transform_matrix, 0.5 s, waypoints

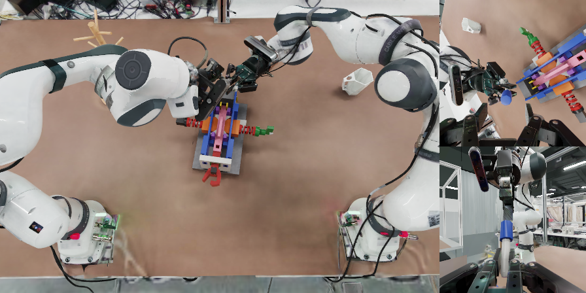R 387 -2 293, -71 70 13, 70 71 0, 13. L 349 38 372, 43 -41 -80, -57 56 -60, 58. Camera -86 22 1039, 34 0 -94, -1 -100 0
right matrix: 0.096 0.702 -0.706 0.387 -0.093 0.712 0.696 -0.002 0.991 -0.001 0.133 0.293; gripper: 0.013
left matrix: -0.700 -0.572 0.427 0.349 -0.714 0.564 -0.415 0.038 -0.003 -0.595 -0.803 0.372; gripper: 0.058

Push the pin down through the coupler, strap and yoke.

right matrix: 0.094 0.703 -0.705 0.390 -0.096 0.712 0.696 -0.002 0.991 0.002 0.134 0.292; gripper: 0.000
left matrix: -0.700 -0.572 0.427 0.363 -0.714 0.564 -0.415 0.025 -0.004 -0.595 -0.803 0.355
